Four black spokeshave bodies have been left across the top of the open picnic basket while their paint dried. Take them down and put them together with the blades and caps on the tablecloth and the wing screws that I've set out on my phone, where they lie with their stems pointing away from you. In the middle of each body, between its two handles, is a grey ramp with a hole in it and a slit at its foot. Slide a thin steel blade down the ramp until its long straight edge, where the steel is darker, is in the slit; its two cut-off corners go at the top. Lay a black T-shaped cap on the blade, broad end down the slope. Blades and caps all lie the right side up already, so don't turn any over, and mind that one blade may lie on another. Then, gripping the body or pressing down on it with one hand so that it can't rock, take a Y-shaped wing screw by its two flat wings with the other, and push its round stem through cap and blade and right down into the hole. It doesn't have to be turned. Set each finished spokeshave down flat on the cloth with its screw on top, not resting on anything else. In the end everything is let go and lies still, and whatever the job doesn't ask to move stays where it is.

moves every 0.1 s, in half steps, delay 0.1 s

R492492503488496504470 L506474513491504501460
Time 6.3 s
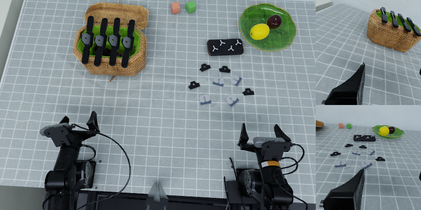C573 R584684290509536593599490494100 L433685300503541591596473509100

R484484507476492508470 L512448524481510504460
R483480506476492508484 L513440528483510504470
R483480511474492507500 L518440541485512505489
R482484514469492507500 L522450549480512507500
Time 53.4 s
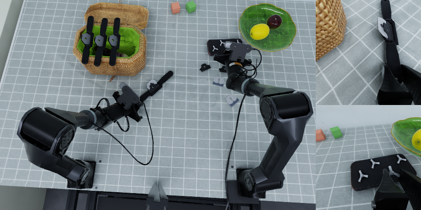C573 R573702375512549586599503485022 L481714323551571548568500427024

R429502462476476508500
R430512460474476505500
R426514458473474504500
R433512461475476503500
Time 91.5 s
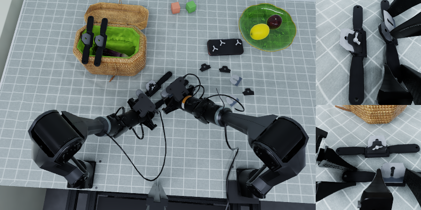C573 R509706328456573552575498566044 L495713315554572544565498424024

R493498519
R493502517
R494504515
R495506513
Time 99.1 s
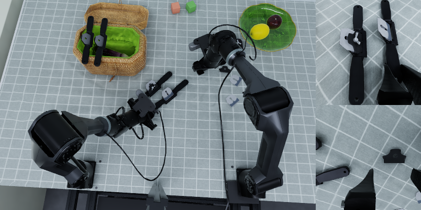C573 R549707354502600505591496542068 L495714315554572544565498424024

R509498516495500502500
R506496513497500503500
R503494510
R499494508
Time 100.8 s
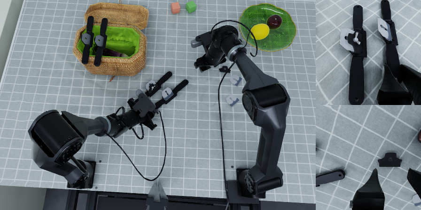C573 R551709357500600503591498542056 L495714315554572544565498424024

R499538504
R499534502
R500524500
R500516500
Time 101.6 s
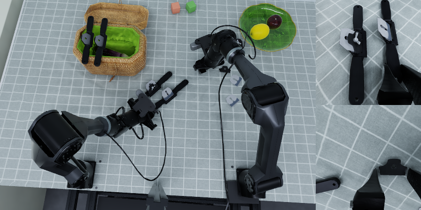C573 R551714358499600504591499542055 L495714315554572544565498424024

R500508500500502500483
R500508500500502500483
R499506497500500500491
R500510496
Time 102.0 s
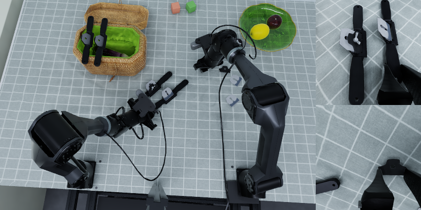C573 R551714359499600506591499542043 L495714315554572544565498424024

R500510496
R500508496
R498498495498500499506
R498486495
R498472495
R500458494
R500460496
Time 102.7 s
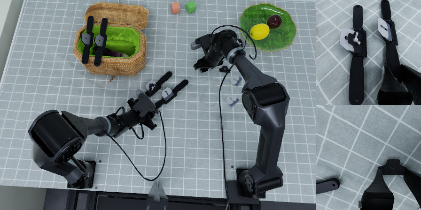C573 R551714358499600505591499542043 L495714315554572544565498424024

R500462500
R498464506
R497464507
R497464507
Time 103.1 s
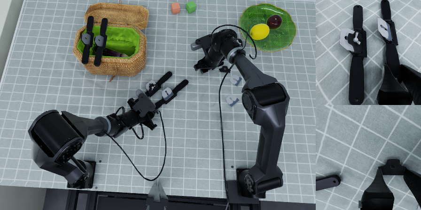C573 R551713357499600503591499542043 L495714315554572544565498424024

R497464507
R498470506
R499482504
R500494500
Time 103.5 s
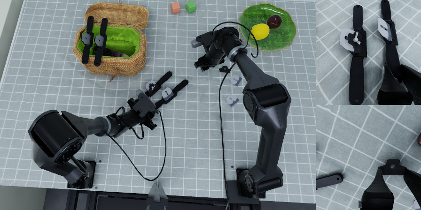C573 R551709358499600505591499542043 L495714315554572544565498424024

hold
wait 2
R479490481513496501500
R458478464525494501500
R458480471525494501500
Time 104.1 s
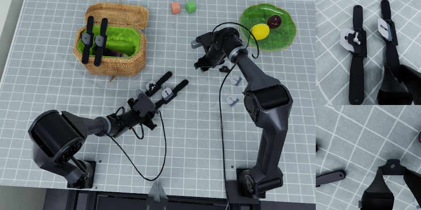C573 R549708355498600507591499542043 L495714315554572544565498424024

R451488470531490503500
R447494465532488506500
R458500471528490505500
R450502468529488509500
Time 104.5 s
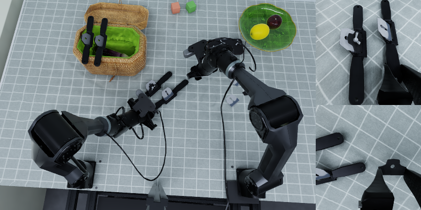C573 R541705348495598521588494547043 L495714315554572544565498424024

R445502464532488512500
R456502470526490510500
R448500467527486513500
R444500463530484518500
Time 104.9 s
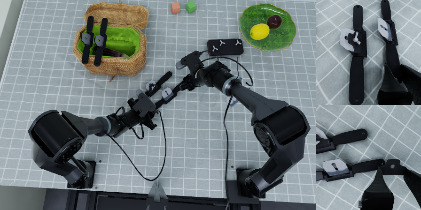C573 R532705341488593534585492551043 L495714315554572544565498424024

R455500472524486516500
R448500467523486518500
R444500463524484520500
R452500469521486519500
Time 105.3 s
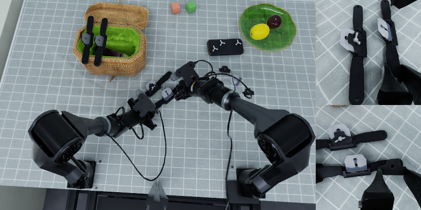C573 R524705334477587544582493557043 L495714315554572544565498424024

R454504469517486517500
R459506473515488517500
R463508475513490516500
R467506479511492515500
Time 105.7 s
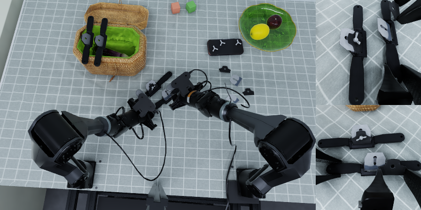C573 R517706328467581548578495562043 L495714315554572544565498424024

R474504484508494514500
R483504489505496510500
R486510497503496508500
R489514502503496503500
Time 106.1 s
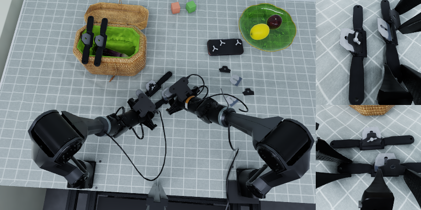C573 R514707326461577550577498564043 L495714315554572544565498424024

R490518503
R490520505
R487520506
R486516508
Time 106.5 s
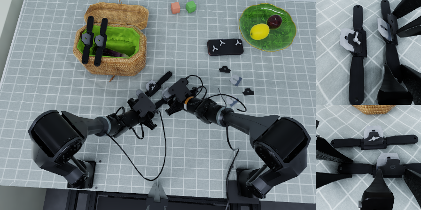C573 R513709326460577550576497565043 L495714315554572544565498424024

R488508508
R491504507
R493502508
R493502506
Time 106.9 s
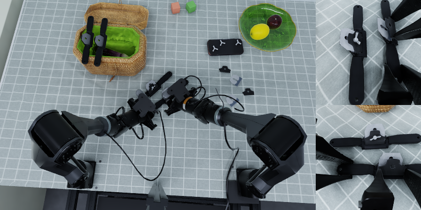C573 R512710326460577550576498565043 L495714315554572544565498424024

R493502506
R496502505
R497500503
hold
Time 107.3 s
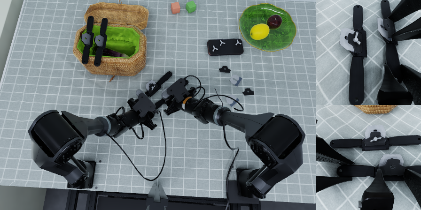C573 R511710327459576550576497565043 L495714315554572544565498424024

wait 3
R500502500
R499504502
R497506501
R497506501499500502500
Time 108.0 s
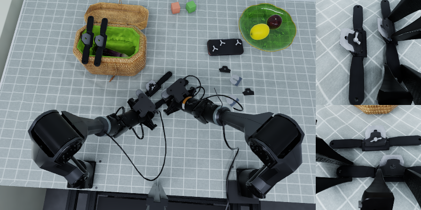C573 R511711327459576550576497565043 L495714315554572544565498424024

hold
hold
hold
hold
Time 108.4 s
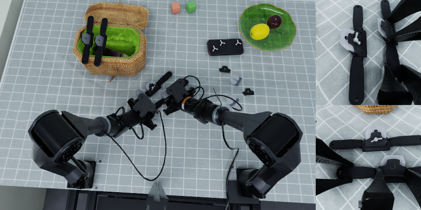C573 R511711327458576550576498565043 L495714315554572544565498424024

R502500501500498500514
R502500501500498500509
hold
hold
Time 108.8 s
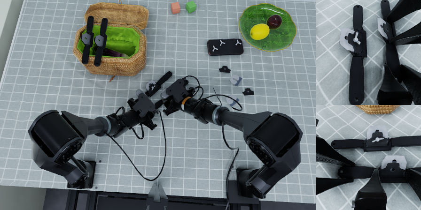C573 R510711327458576550575499566052 L495714315554572544565498424024

hold
hold
R514480486502500501500
R523458473505500504500
R542456497509506505500
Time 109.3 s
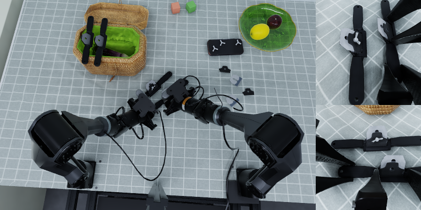C573 R511709326457575550575498566052 L495714315554572544565498424024

R553468529510514506500
R558478550510516506500
R559486557510516506500
R561488558510518508500
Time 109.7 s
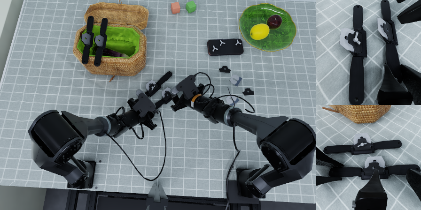C573 R519704331459571557579497561052 L495714315554572544565498424024

R557494557509516505500
R557500557507516505500
R557502558507516505500
R552498561509514505500
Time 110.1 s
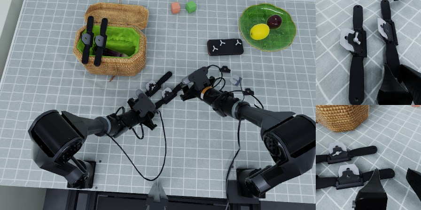C573 R529703341463566565585497552052 L495714315554572544565498424024

R553496563510514506500
R554494566512514507500
R553494563512512507500
R553494563512512507500
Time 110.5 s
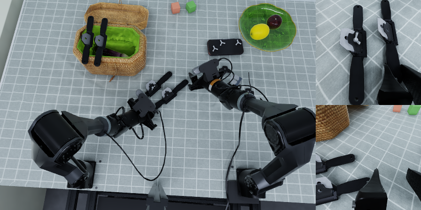C573 R539703352466561571590497544052 L495714315554572544565498424024

R553494563513512505500
R552494561513510505500
R553496563513510505500
R550498560513508505500
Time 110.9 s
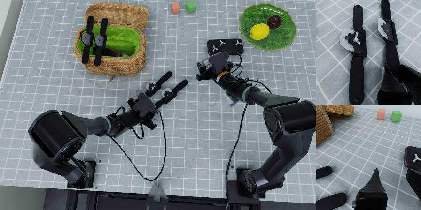C573 R548703362470555578593497538052 L495714315554572544565498424024

R544498553511508504500
R530498538507506503500
R523500530506504502500
R520504527506502502500
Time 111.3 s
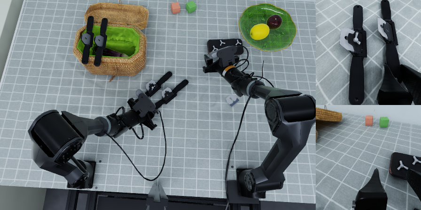C573 R555703370473551582594497533052 L495714315554572544565498424024

R518506524506502502500
R517504522
R514502518504502501500
R511502515
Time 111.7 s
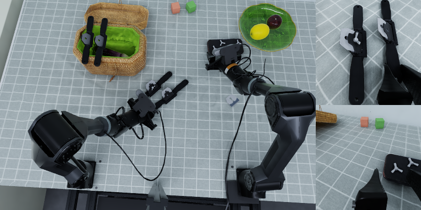C573 R558705374473549583595497532052 L495714315554572544565498424024

R509502514503502503500
R509502514
R509502514
R507500509
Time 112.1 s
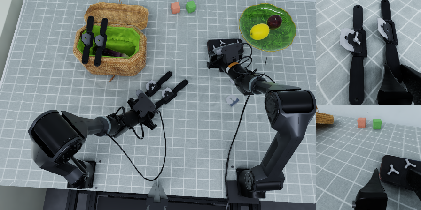C573 R560706376474548584595498531052 L495714315554572544565498424024

R502498505
R501496503
R499496502
R499498502
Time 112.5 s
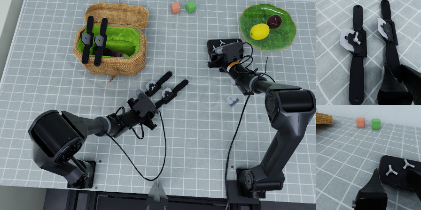C573 R561706377473547584595498531052 L495714315554572544565498424024

R499496504
R499496502
R499498502
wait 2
R501514509502502501480
R500528517502504501480
